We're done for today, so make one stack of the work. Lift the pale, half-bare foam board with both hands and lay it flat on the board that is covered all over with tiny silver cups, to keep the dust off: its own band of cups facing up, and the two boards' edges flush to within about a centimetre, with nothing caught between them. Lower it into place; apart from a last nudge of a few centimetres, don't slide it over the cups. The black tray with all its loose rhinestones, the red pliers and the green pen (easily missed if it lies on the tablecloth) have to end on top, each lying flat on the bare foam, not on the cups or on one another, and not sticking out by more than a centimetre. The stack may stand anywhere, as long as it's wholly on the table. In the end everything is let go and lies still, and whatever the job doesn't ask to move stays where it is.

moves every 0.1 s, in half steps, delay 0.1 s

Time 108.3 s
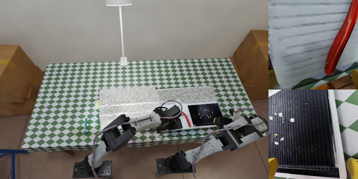C558 R635740341465576555591542499089 L557741328540591506591460509094

R449554482483498517500 L521530483496506502500
R443548485481498519500 L527518483496506498500
R438542491481498523500 L533504483496508494500
R440534495481498523500 L531496485496508494500
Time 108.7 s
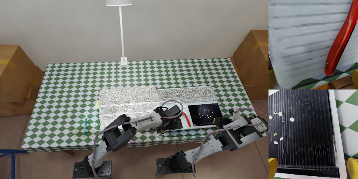C558 R635741341466576555591541500089 L557741328539592505592461510094

R440526499481498523500 L531488487496508492500
R464534496479500523500 L547480488498508490500
R488542493477500523500 L561470489499510488500
R488542495481502521500 L561470489499510486500
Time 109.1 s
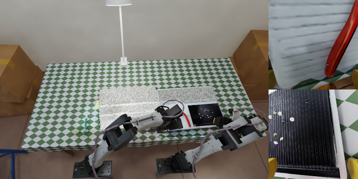C558 R635741341465578553591542499090 L558742328536593504593464510094

R496544494485502519500 L570470491501510484500
R500544490485504519500 L572470491499510484500
R498544490485504519500 L570470491501510482500
R495546488485502519500 L566470491501510482500
